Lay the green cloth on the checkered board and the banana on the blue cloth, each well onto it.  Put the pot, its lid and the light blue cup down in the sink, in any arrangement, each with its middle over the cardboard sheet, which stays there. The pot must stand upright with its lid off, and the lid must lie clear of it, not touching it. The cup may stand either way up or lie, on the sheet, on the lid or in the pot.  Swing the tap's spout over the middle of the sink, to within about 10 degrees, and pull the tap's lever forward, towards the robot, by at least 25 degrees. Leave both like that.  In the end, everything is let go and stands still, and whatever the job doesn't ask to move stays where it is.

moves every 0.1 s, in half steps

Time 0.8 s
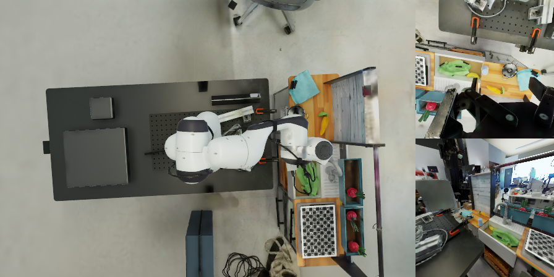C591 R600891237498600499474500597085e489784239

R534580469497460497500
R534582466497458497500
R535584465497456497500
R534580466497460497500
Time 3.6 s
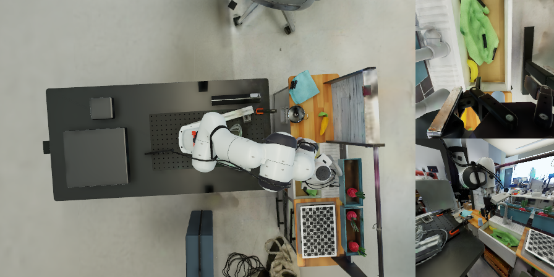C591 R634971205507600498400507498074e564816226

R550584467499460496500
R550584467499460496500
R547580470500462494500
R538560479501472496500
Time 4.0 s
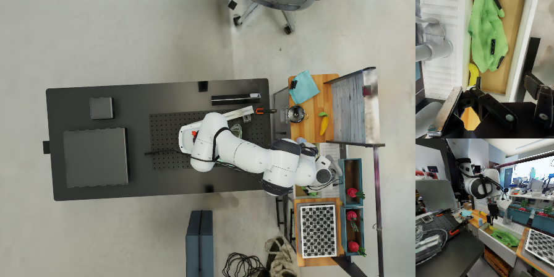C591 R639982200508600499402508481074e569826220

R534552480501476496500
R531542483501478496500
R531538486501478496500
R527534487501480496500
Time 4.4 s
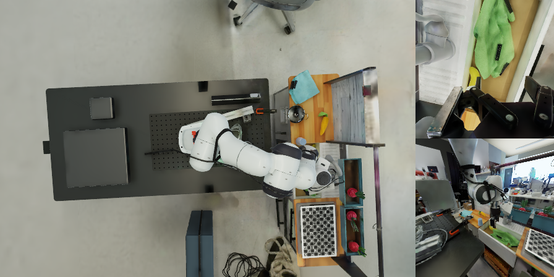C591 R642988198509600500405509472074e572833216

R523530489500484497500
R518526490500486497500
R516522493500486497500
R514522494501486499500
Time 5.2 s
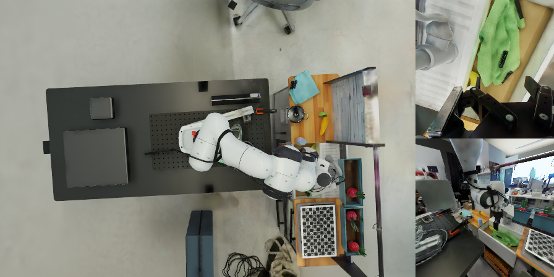C591 R645994196510599500407509463074e573839214

R506504500501494499500
R504502501
hold
hold
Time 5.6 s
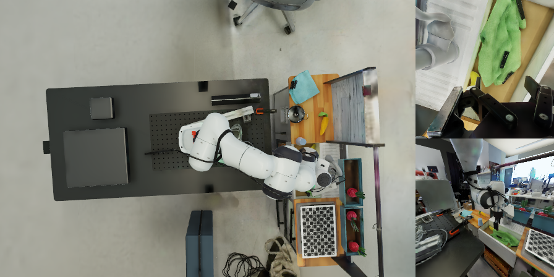C591 R646994196511599500408510462074e573840214

hold
hold
hold
hold
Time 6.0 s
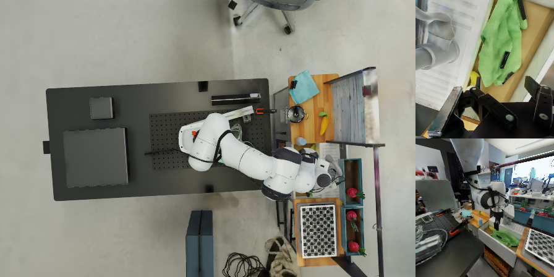C591 R646994196511599501408510461074e573840212

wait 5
R503528503
R508558506
R514580508
R517586511
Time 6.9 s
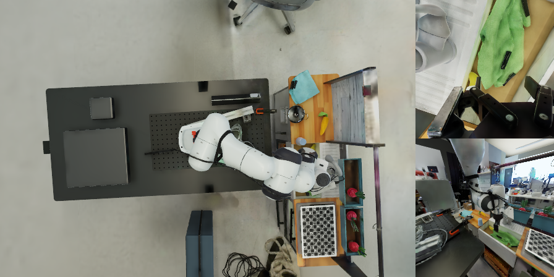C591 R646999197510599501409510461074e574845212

R521580510
R520554506
R518542501
R516534499
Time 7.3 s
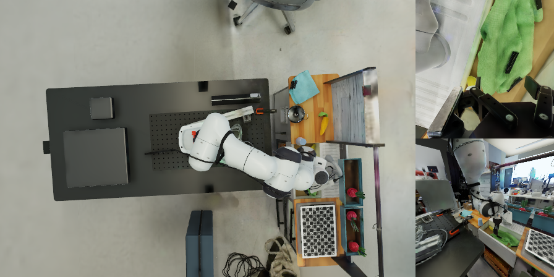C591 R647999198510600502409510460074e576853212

R511530497
R510528499
R507524499
R507524499
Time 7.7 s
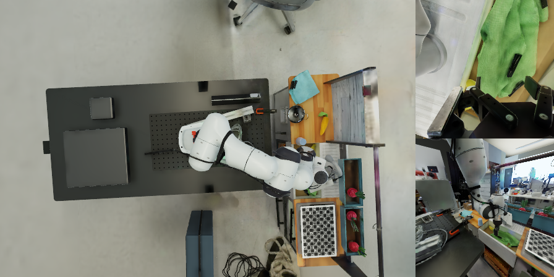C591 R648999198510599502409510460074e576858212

R507522499
R507522499
R507518499
R506514500
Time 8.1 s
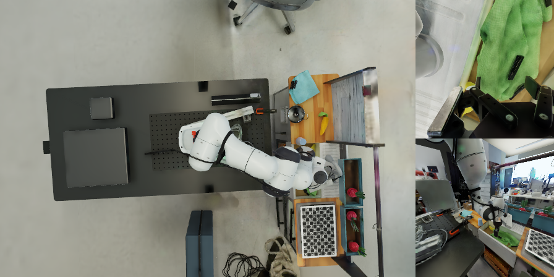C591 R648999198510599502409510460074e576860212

R506508500
R503508500
R501506501
R501506501
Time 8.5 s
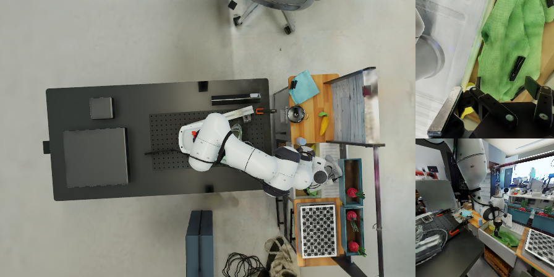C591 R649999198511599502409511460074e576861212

R500506500
R499504499
R497504497
R497502497
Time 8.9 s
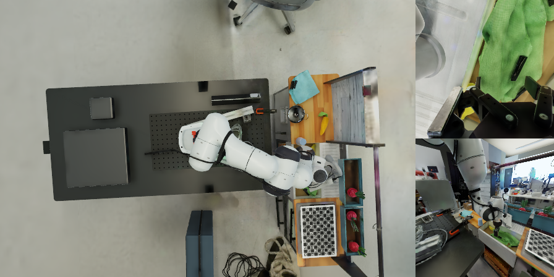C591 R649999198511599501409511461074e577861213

R497500497
R497500497
R497500497
R497500497
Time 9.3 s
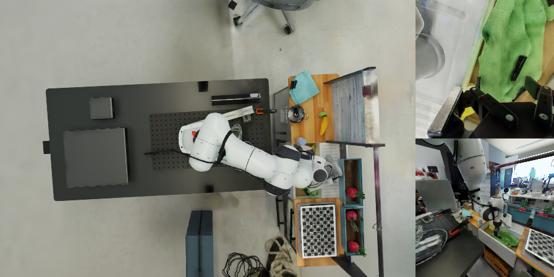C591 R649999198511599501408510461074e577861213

hold
hold
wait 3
R496504499501500501477
R493510499501500501477
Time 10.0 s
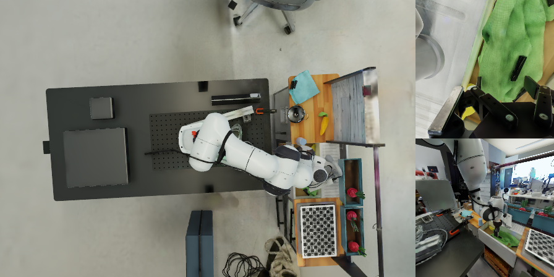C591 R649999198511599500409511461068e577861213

R493510499501500501460
R487512499501500501460
R480518497501502504460
R476520499501502504460
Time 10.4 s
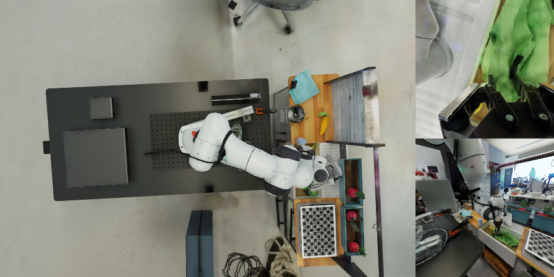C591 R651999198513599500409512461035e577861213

R476520499501502504464
R477520500501500504466
R480518500501500504466
R480518500501500504466
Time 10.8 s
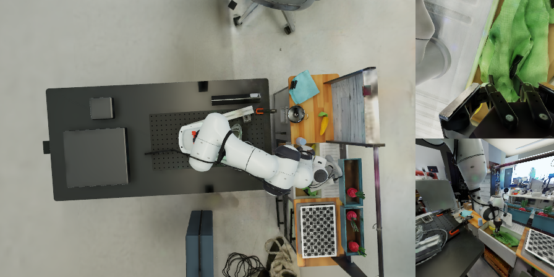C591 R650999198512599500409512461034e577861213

R480518500
R480518500
R480518500
R480518500
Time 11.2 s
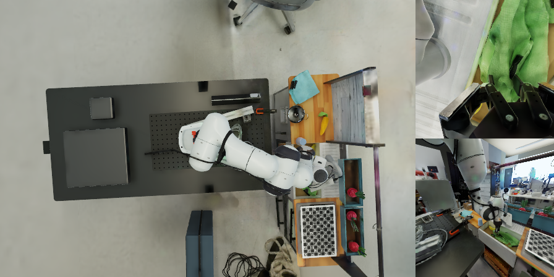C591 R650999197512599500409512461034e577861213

R479504501
R479488501
R477462500
R476438496
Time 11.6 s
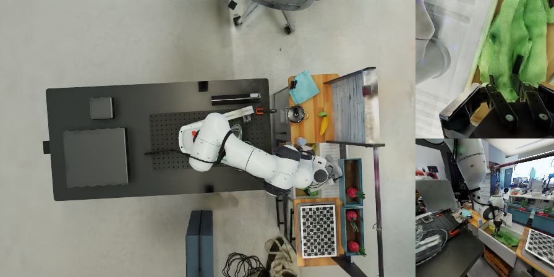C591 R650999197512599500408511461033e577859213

R475400492
R479366487503500503469
R477342486503500503475
R470328490504500504482
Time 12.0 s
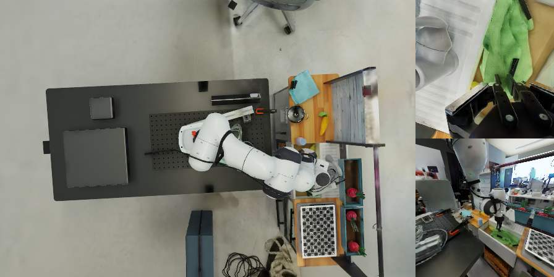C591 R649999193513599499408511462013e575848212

R470362504504498504487
R472360511506498503488
R470360516507498504489
R467348513507498504491
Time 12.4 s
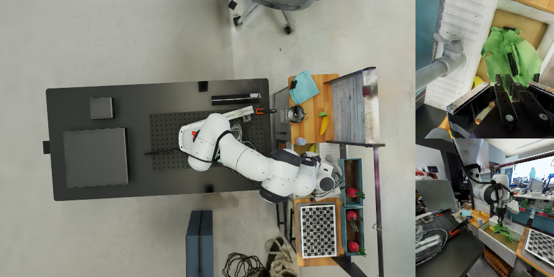C591 R649984190513599499408511463010e569834211

R467336507506496506491
R469370508504496504491
R469410514504494504491
R470448521504494504491
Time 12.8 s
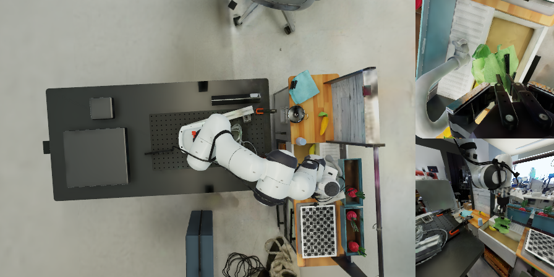C591 R648969188512599499407511464010e563822211

R476474524504494504491
R480482523504494501491
R486482520504494501491
R490478516503494500491
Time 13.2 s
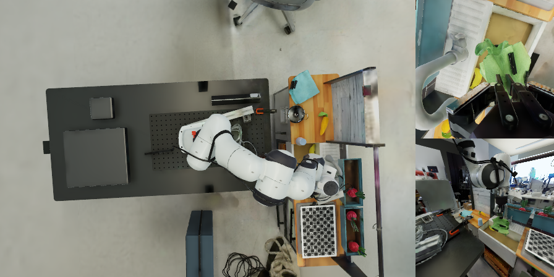C591 R646968191511599500408510463010e562820211

R493480507
R496484501
R497492500
hold
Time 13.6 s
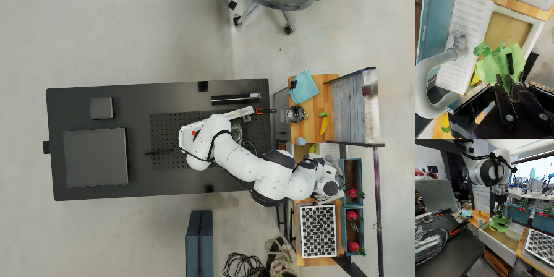C591 R645965191511599501409510461009e560818211

R501506501
R503506500
R504506499
R506506500
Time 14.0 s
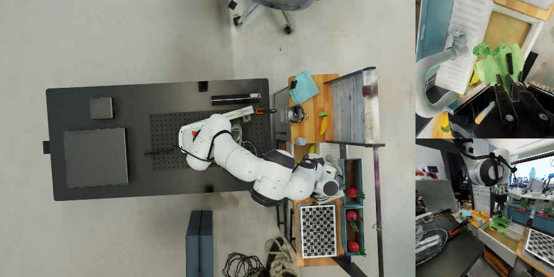C591 R644965191511599501409510461009e560818211

R506506500
R506506500
R506506500
R506506500
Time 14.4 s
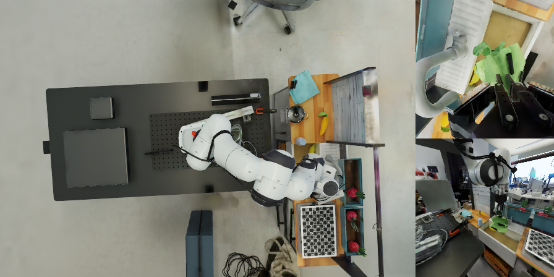C591 R644965191511599501409510461009e560818211

R506504500
R507504499
R507502499
R507502499
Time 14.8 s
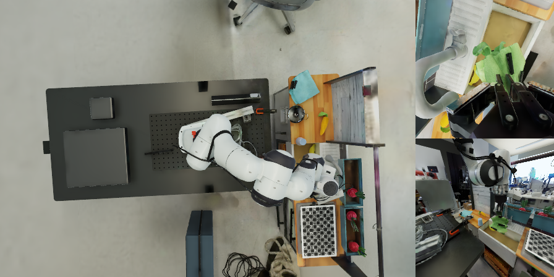C591 R644966191511599501408510461009e561818211

R507500499
R504500499
hold
hold
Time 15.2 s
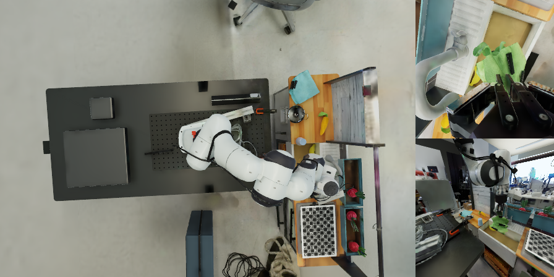C591 R645966191511599501408510461009e561818211

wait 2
R506470466497506497491
R511440429493510496491
R513412394492514494491
R507392374489516494491
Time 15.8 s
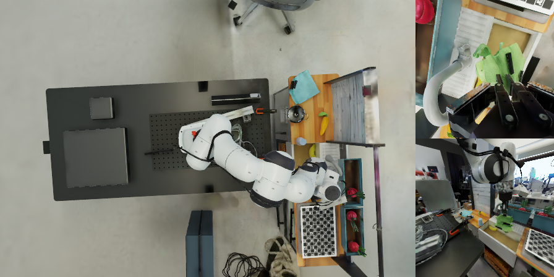C591 R648960182515599497407513465009e559817210

R499402380492514497491
R494418393492512500491
R494438407494510500491
R493462436496506501491
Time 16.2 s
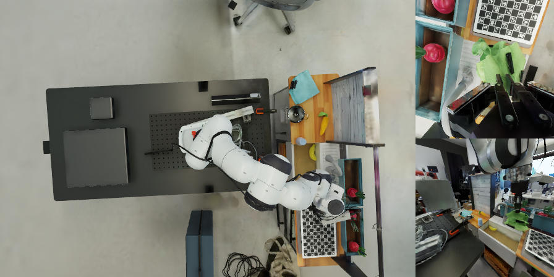C591 R650948166518598492405515471009e555814208

R493476434496506501491
R493484425497506500491
R497488409497506500491
R497494424
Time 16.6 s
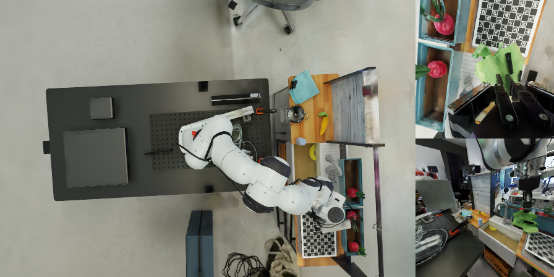C591 R650945155519598489405516474009e554815205

R501500419497506500491
R504506417499506499491
R507506408497506497491
R504506422
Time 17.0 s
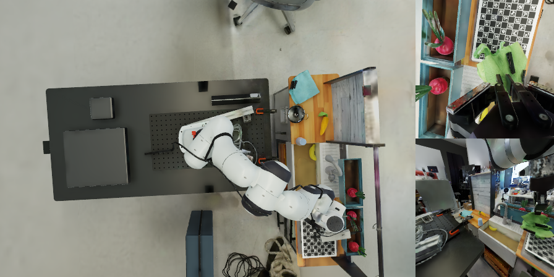C591 R651945144521597487404518477009e554818201

R503506418497504500491
R506506415499506499491
R507504405499506499492
R506506424
